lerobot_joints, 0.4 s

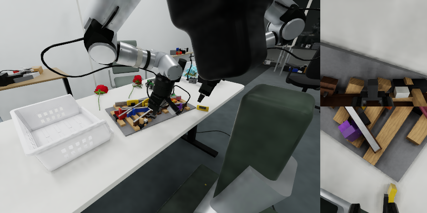R joints 24 -40 30 -127 -9 47 -77, 84 -186 80, 27 25 -93, 44 -89 -12, 31. L joints -64 29 -102 -109 21 83 140, 178 71 71, 27 6 -96, -23 97 0, 22. Camera -295 509 447, 62 -62 -48, -70 -71 0
{"right_j1.pos": 24.2, "right_j2.pos": -40.0, "right_j3.pos": 30.0, "right_j4.pos": -126.8, "right_j5.pos": -9.2, "right_j6.pos": 46.7, "right_j7.pos": -76.7, "right_grip.pos": 34, "left_j1.pos": -64.4, "left_j2.pos": 29.1, "left_j3.pos": -101.6, "left_j4.pos": -108.8, "left_j5.pos": 20.7, "left_j6.pos": 82.8, "left_j7.pos": 140.4, "left_grip.pos": 24}

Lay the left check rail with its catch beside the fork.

{"right_j1.pos": 25.8, "right_j2.pos": -37.8, "right_j3.pos": 29.4, "right_j4.pos": -126.7, "right_j5.pos": -5.4, "right_j6.pos": 49.1, "right_j7.pos": -75.5, "right_grip.pos": 34, "left_j1.pos": -64.4, "left_j2.pos": 29.1, "left_j3.pos": -101.6, "left_j4.pos": -108.8, "left_j5.pos": 20.7, "left_j6.pos": 82.8, "left_j7.pos": 140.4, "left_grip.pos": 23}
